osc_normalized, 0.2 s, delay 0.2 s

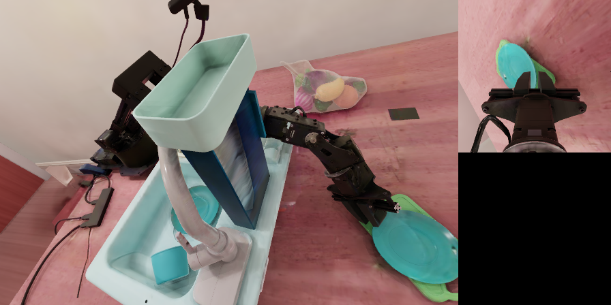R 537 -176 33, 48 -39 -78, -61 49 -62, 14. Camera 440 -325 378, -32 62 -72, 94 15 -29

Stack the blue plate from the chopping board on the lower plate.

[0.000, 0.000, 0.000, 0.000, 0.000, 0.000, 0.52]
